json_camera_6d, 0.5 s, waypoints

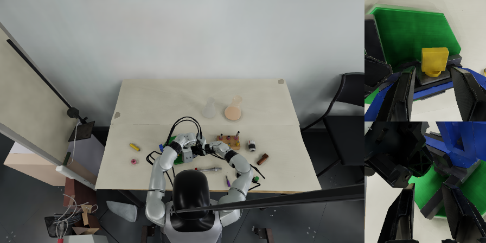R 33 160 1059, -89 17 43, 32 -44 84, 27. L -26 164 1064, -40 47 78, -86 9 -50, 36. Camera 1053, -3 -53 -85
{"right": {"position": [0.033, 0.160, 1.059], "rotation": [-0.328, -0.884, -0.333, 0.320, -0.436, 0.841], "gripper": 0.027}, "left": {"position": [-0.026, 0.164, 1.064], "rotation": [0.302, 0.877, -0.373, -0.864, 0.087, -0.497], "gripper": 0.036}}

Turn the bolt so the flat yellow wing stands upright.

{"right": {"position": [0.034, 0.159, 1.060], "rotation": [-0.328, -0.884, -0.333, 0.321, -0.436, 0.841], "gripper": 0.028}, "left": {"position": [-0.031, 0.168, 1.062], "rotation": [0.326, 0.805, -0.496, -0.942, 0.231, -0.244], "gripper": 0.020}}
